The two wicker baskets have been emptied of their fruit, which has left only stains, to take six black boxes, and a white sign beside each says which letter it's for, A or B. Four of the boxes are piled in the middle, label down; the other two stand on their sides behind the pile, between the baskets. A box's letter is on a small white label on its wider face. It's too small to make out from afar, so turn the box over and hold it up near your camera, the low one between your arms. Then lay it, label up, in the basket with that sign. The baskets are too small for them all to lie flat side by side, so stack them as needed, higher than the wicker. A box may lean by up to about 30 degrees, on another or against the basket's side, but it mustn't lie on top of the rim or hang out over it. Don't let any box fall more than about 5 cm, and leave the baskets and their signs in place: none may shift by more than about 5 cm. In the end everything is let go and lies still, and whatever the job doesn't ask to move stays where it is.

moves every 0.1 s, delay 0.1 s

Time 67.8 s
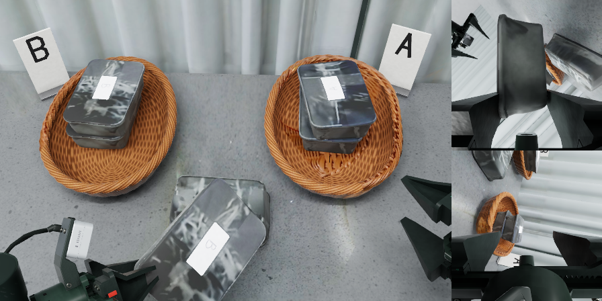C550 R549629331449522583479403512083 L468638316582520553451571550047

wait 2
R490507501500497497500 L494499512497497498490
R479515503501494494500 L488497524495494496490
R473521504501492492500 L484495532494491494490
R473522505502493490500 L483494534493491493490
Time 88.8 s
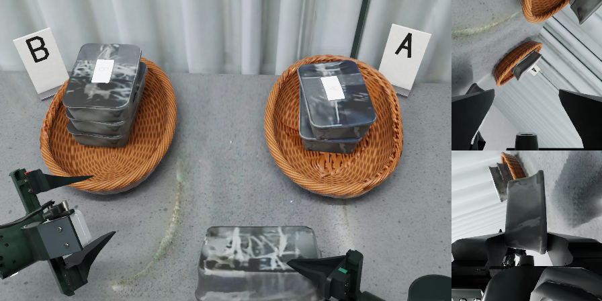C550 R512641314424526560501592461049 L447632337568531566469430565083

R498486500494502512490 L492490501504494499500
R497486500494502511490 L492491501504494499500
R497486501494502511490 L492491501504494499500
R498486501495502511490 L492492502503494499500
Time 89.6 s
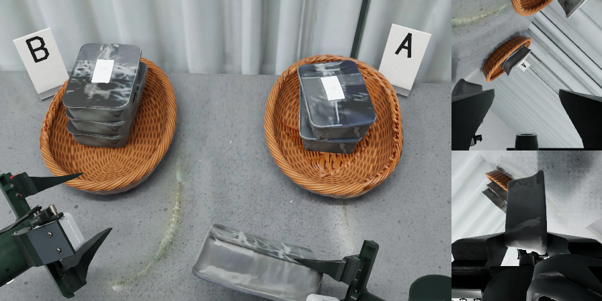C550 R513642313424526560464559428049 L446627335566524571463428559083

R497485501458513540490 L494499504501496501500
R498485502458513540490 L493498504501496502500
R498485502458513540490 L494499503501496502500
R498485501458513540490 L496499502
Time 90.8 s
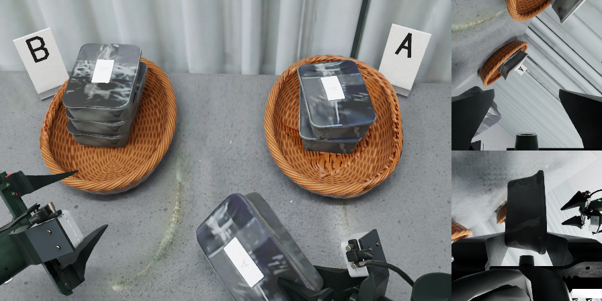C550 R512641313424523560438450440049 L445627336563524574462427557083

R499496500
R500498500
hold
hold
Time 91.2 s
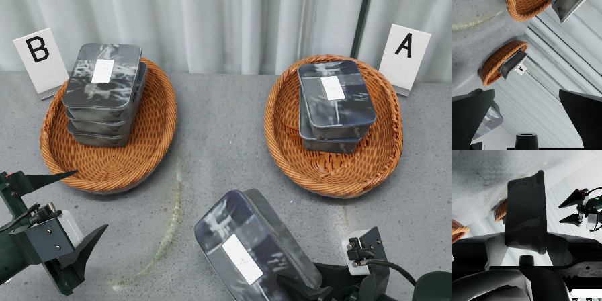C550 R512640313423522560438450439049 L445627336563524574462427557083

R504498510498503503490
R509496521495505505490
R514495530492507508490
R515494532490508509490
R511496524492506508490
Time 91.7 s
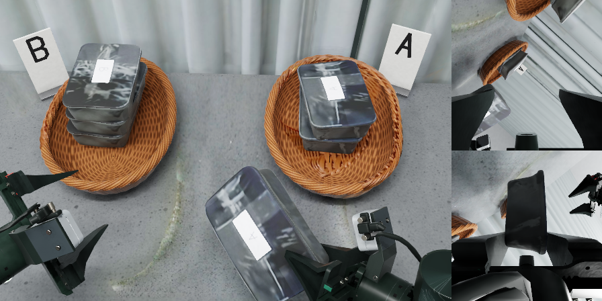C550 R516638322426521564438442447049 L445627336563524574462427557083

R511496524492506508490
R513496529490507510490
R513496528491507509490
R513497528491507509490
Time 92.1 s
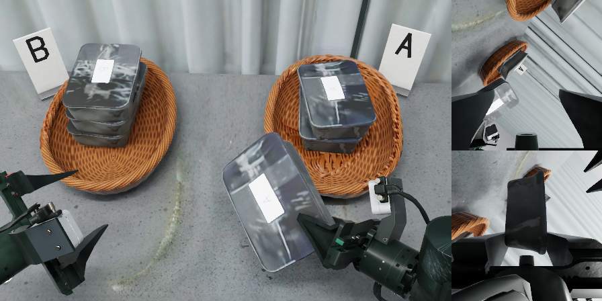C550 R520636332430520568440431459049 L445627336563524574462427557083

R514497531490507510490
R514497528491507510490
R514497528491507510490
R514497531491508511490
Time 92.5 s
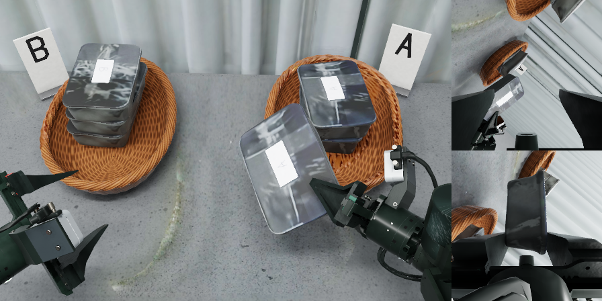C550 R525634344434520572446421472049 L445627336563524574462427557083

R514498529492507510490
R515499529491508510490
R516497532491508511490
R515499529491508510490
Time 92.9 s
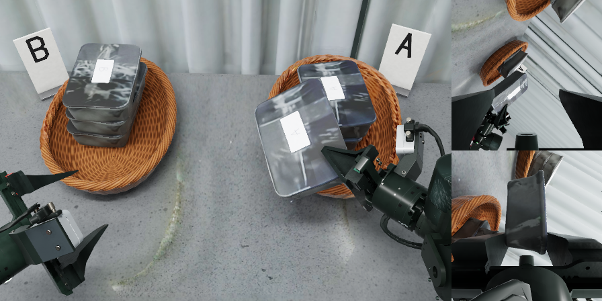C550 R530632355438518576455412484049 L445627336563524574462427557083

R515501529491508510490
R516501532490509512490
R515501529491508511490
R516501529491508511490
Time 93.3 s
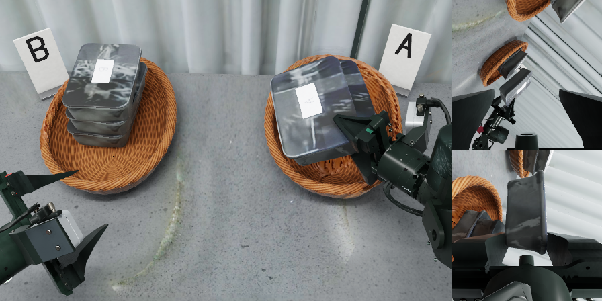C550 R535630367443517580466406496049 L445627336563524574462427557083

R516501532491508512490
R515502530491508511490
R516503530491508511490
R517503532491509512490
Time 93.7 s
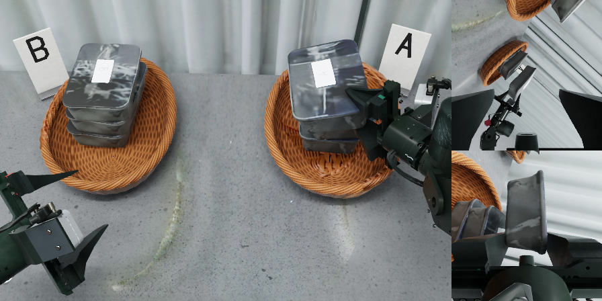C550 R540628379448517584479402507049 L445627336563524574462427557083

R514505526493508510490
R513511522493507509490
R511516522493505509490
R510522517495505507490
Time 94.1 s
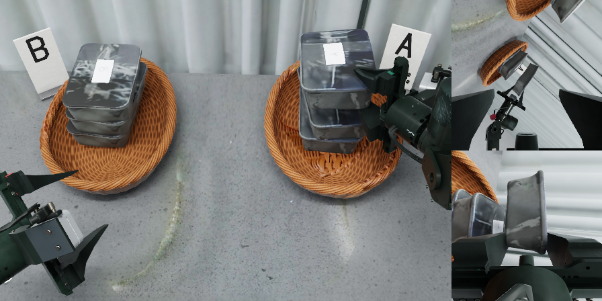C550 R544628388453516587492401514049 L445627336563524574462427557083

R507525510496504504490
R504522505498502502490
R502519502
R502513501499501500514
